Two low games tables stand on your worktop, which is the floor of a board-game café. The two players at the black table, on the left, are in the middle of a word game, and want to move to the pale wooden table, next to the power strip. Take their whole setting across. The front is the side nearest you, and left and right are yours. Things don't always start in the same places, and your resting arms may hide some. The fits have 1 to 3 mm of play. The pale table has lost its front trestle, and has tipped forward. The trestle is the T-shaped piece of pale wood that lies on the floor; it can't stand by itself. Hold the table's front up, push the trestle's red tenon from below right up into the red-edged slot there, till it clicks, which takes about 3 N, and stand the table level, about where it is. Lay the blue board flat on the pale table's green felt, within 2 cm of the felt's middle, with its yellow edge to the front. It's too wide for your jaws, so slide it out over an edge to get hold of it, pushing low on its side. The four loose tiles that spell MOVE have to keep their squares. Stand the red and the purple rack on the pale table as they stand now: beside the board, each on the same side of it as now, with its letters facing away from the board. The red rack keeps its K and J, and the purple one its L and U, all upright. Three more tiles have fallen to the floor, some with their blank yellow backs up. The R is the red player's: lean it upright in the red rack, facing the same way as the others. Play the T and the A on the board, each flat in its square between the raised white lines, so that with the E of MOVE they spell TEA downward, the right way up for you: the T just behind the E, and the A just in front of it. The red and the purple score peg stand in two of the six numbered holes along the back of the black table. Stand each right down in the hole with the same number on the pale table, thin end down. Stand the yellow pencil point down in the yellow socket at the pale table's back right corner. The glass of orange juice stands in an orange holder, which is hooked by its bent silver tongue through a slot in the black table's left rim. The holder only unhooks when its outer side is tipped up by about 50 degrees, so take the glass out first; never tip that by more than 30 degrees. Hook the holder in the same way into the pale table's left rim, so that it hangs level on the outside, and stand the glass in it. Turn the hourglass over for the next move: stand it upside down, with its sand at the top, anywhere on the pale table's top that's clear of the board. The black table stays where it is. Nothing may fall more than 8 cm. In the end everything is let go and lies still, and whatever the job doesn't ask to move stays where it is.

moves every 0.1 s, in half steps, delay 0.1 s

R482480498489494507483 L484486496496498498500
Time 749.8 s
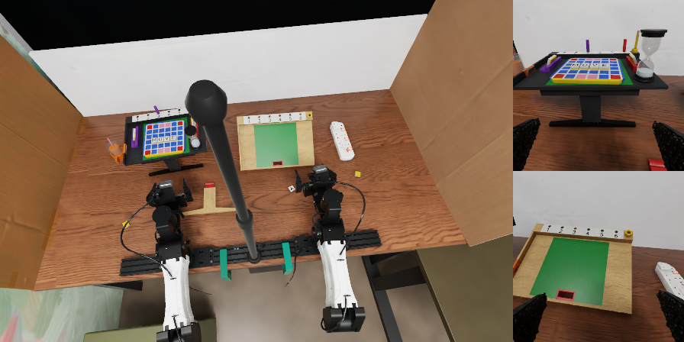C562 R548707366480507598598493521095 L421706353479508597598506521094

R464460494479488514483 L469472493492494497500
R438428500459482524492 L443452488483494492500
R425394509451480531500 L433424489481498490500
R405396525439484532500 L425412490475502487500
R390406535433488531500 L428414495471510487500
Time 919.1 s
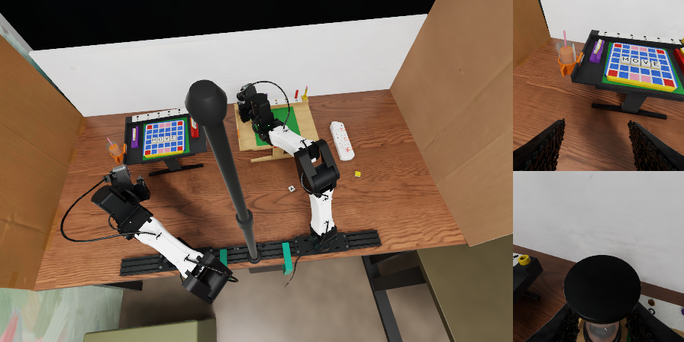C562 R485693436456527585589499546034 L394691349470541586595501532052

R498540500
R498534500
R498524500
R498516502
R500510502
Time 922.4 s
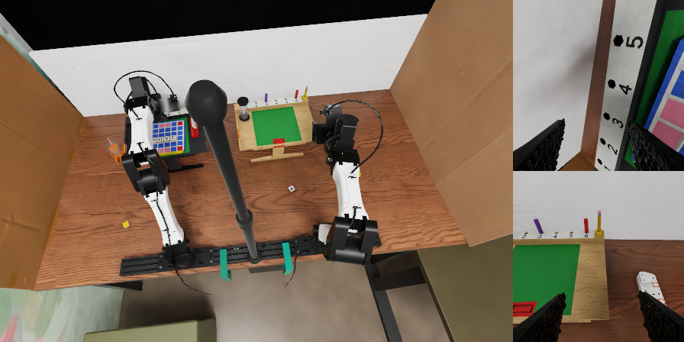C562 R562685399491540591599498511062 L401702438492575565516566426052

R559520371500510500500 L502522504495506510500
R547526372500510500500 L489502489495500506500
R522528398502506502500 L493496489
R504526424502500502500 L497496492
R490514459502494500500 L496492496
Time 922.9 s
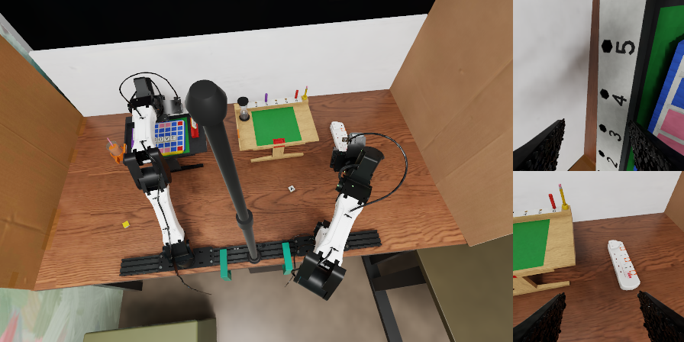C562 R577690374505542590600499495062 L402705438491577563512563424052

R488508481502490500500 L496492496
R487500491504490498500 L496492496
R489500491502492500500 L498492496
R489500493502494500500 L498492498
R491498493 L500492498
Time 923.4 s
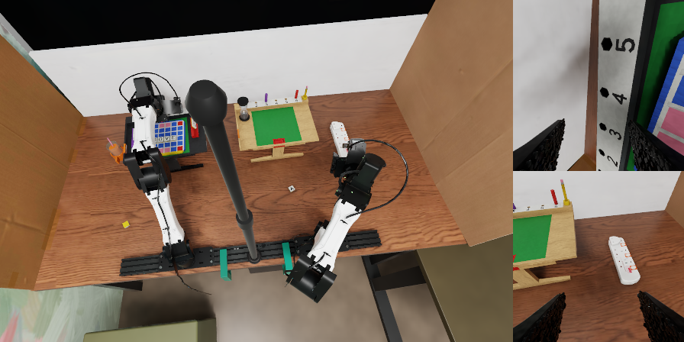C562 R576692371504542590600500496062 L401705438491577563511563424052

R493498493 L500492498
R496502496 L500492498
L502492498
L502492498
L502492498
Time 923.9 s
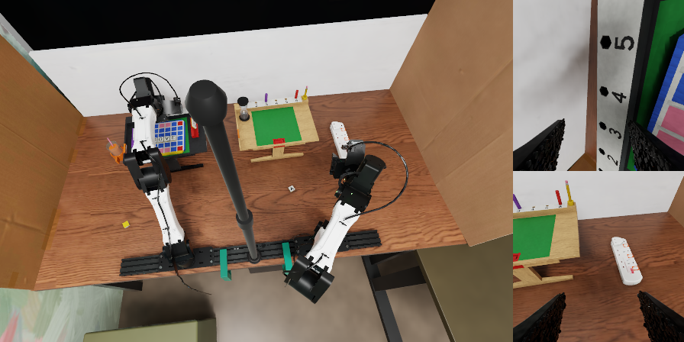C562 R575691370502542591600500498062 L401705438490577563511563423052

L502492498
L502494498
L502496498
hold
L500504500
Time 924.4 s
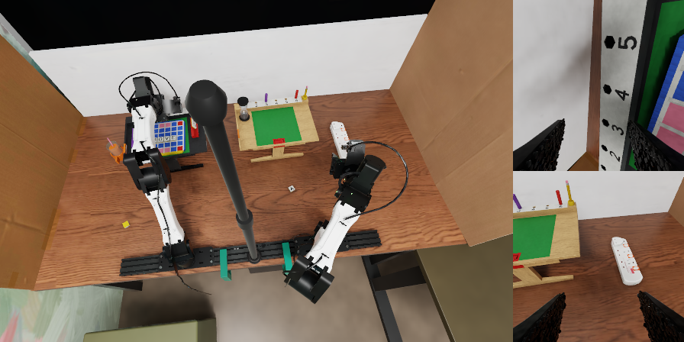C562 R575691370502541591600500499062 L401704438490577563510564424052

L500506500
L500506500
L500536502494500499500
L498566504488500497500
L498576504486500497500
L497578506486500497500
L497586506484500496500
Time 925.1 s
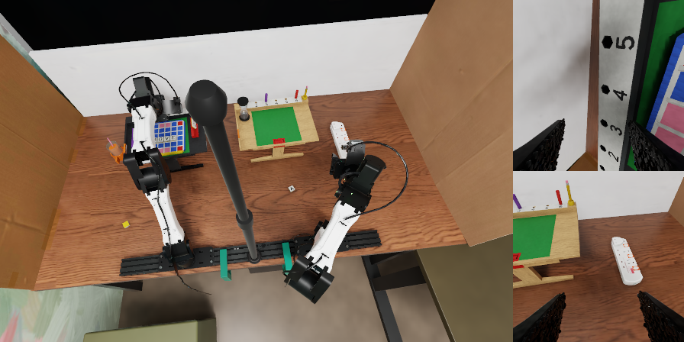C562 R575691370502541591600500499062 L401705438490577563510564424052

L497592506482500496500
L500562504488500497500
L500530504496500500500
L500522502
L500522502
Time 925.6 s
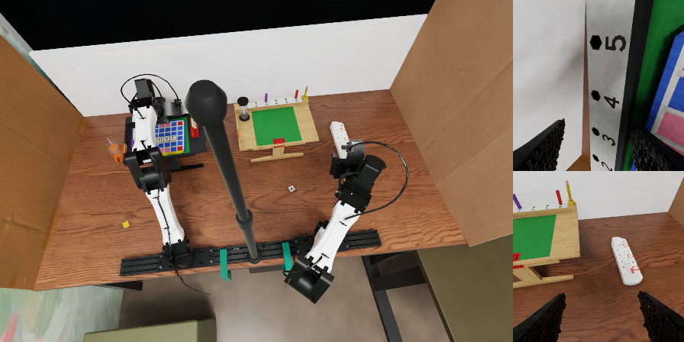C562 R575691370502541591600500498062 L401708438490579561511562422052

L500522502
L500518502
L500518502
L500518502
L500518502
L500516502
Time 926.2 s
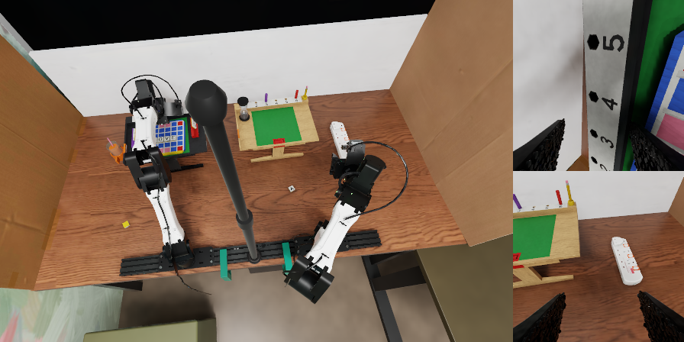C562 R575691370502541591600500498062 L401709438490579561511561422052

L502514502
L500514502
L502514500
L502514500
L502512500
L502508502
L502508502
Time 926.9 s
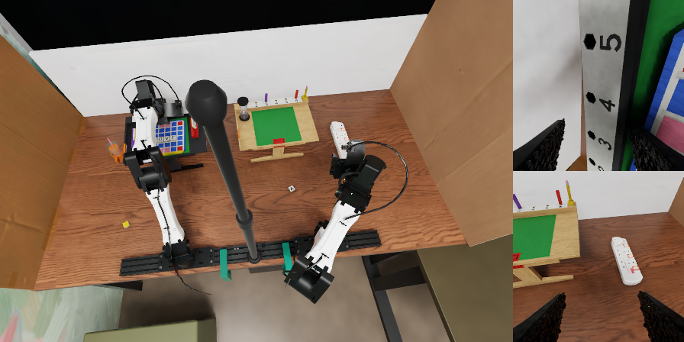C562 R575691370502541591600500498062 L401710438490579560511561422052

L500508502
L500506502
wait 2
L499506494496502498500
L499512486492502495500
L500514480488502495500
L501516474484502494500
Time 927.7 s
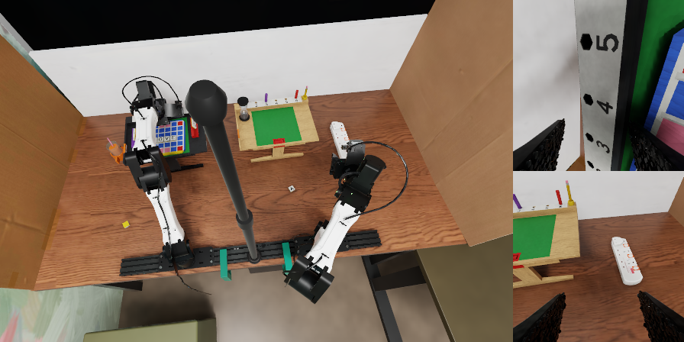C562 R575692370502542591600500498062 L401711438490580560511560421052

L501516470482502494500
L499516468482502494500
L499518468482500494500
L497520466482500494500
L498520464482500494500
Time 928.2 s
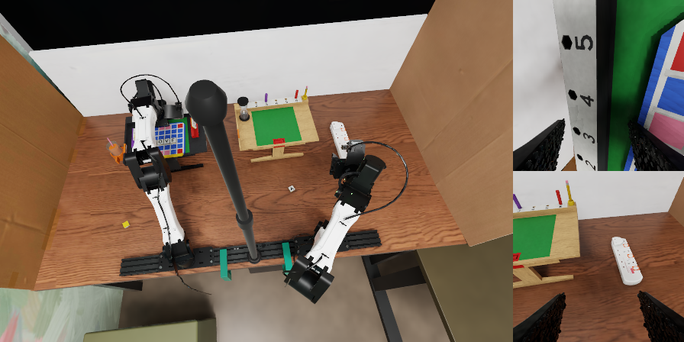C562 R575692370502542591600500498062 L402711433492584553511554417052

L498522462480500494500
L498522458479500494500
L498522456479498494500
L497522468482498496500
L494516477488498497500
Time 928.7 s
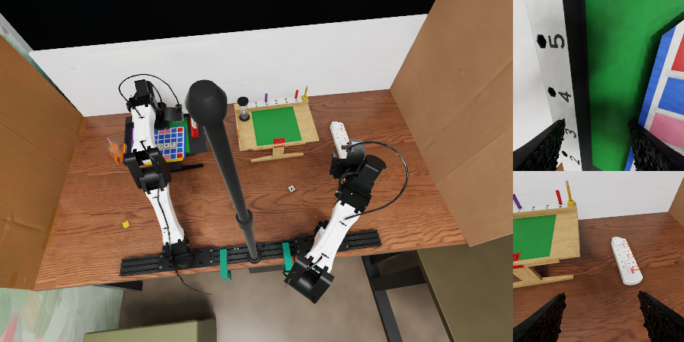C562 R575692370502542591600500498062 L402712428494589546511547412051

L494514483492498497500
L493514485492498497500
L493514485492498497500
L493514485492498497500
L493514487492498497500
L493512489494498497500
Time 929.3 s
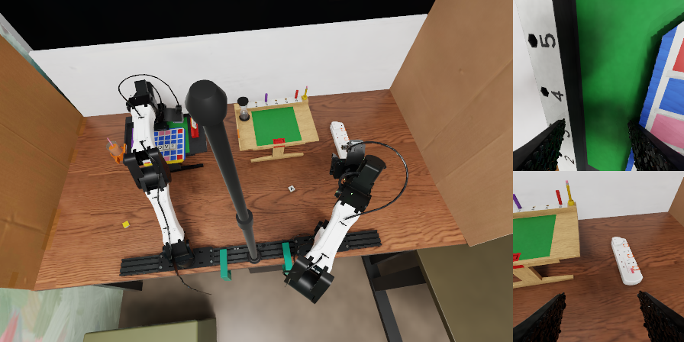C562 R575692370502542591600500498062 L402712427494590544511545411051

L495512493
L496512498
L496512498
L496512498
L496512498
L496512498
L496510498
L498512498
L496510498
L496512498
L496510498
L496502496500500502500
L498492496504500500500
L496464498514498501500
L496436500522498504500
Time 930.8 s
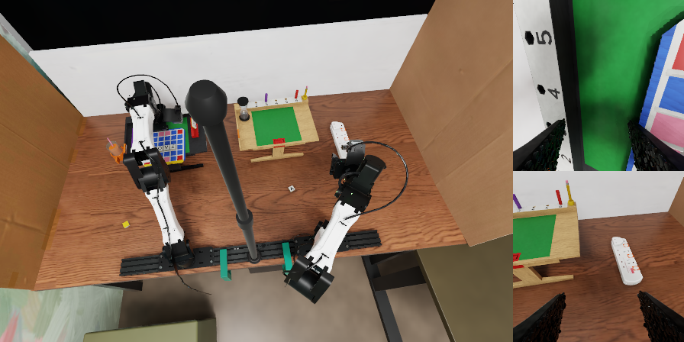C562 R575692370502542591600500498062 L402712426495590544512544411051

L498418498524498504500
L498400502528498505500
L499388506529500507500
L505378511531500507500
L511380511531502507500
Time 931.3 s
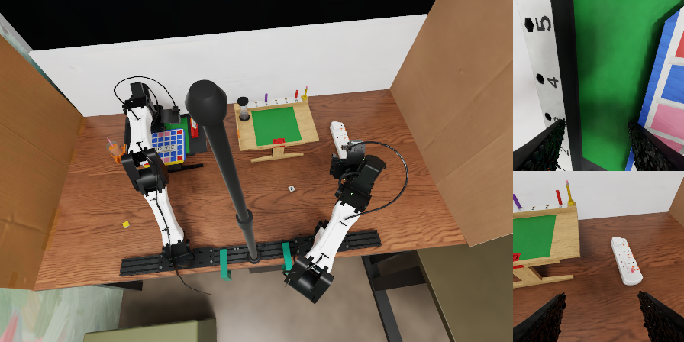C562 R575692370502542591600500498062 L400712425495589546513546412051

L513380511531502507500
L513382511531502507500
L513384513531502507500
L513388513529502507500
L513390511529502507500
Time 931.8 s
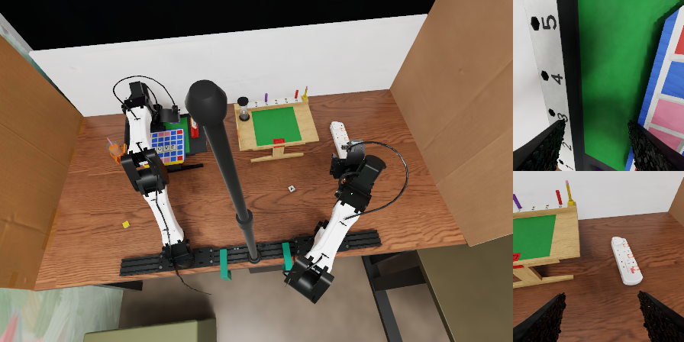C562 R575692370502542591600500498062 L400710425494588547513547413051

L513398511528502505500
L511416507522502504500
L510448505512502501500
L508480505
L508502503
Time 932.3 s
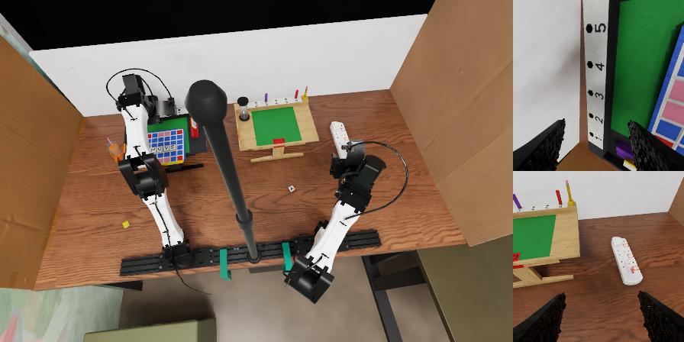C562 R575692370502542591600500498062 L400696427491581558511558420051

L508510501
L508510501
L506510501
L502508500
L500508500
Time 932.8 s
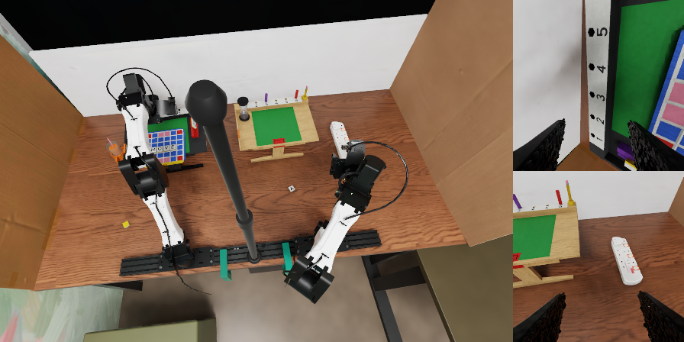C562 R575692370502542591600500498062 L401696427492581558511558420051

L500508502
L500508502
L498508502
L498508500
L498510500
L498510500
L478506502513500493508
L458502502525498486508
L435502467542502478500
L418478436557504476500
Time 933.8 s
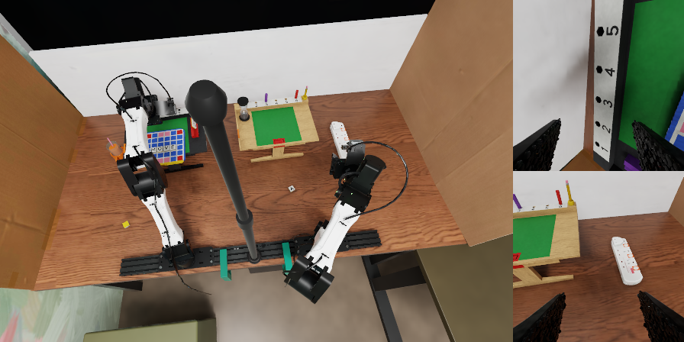C562 R575692370502542591600500498062 L397699430495575566513566426059

L435462387566512479500
L462464359568520481500
L506486336560528488500
L531504326553532493500
L566530322541532496500
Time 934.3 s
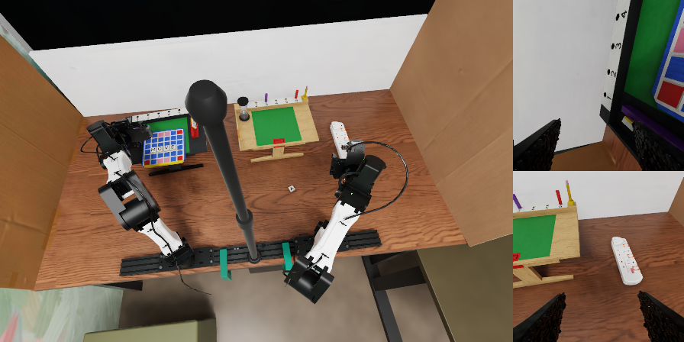C562 R575692370502542591600500498062 L381695407502535594515592465059

L586548322532530497500
L599548339526528501500
L597538355524526504500
L581526390518520506500
L569522414512516505500
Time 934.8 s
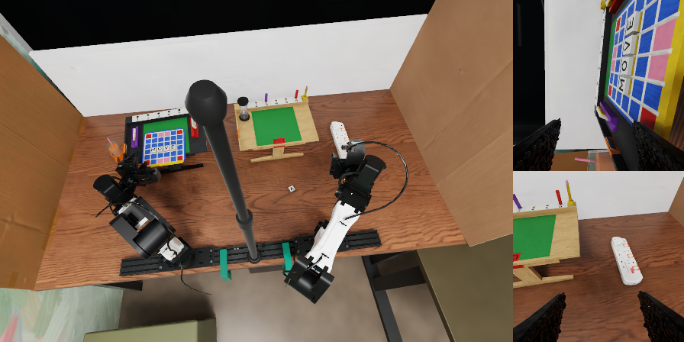C562 R575692370502542591600500498062 L394702375514511598507599488059

L542502460510512505500
L519484492507510507500
L506486503504506504500
L500490502
L500494500
